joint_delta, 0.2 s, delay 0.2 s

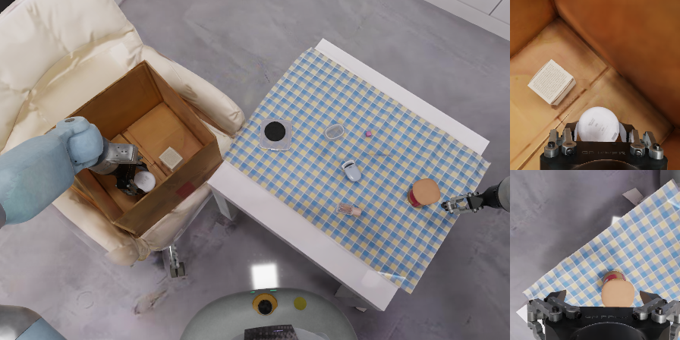R joints -71 -51 -4 114 -64 23 17, 324 -474 150, 17 2 -99, -18 98 -1, 103. L joints 127 50 -57 -82 -46 -1 44, 482 281 7, -4 -21 -98, -98 18 0, 58. Camera 171 18 1075, 28 -3 -96, -10 -99 0

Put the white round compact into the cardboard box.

L515505499508501497491459
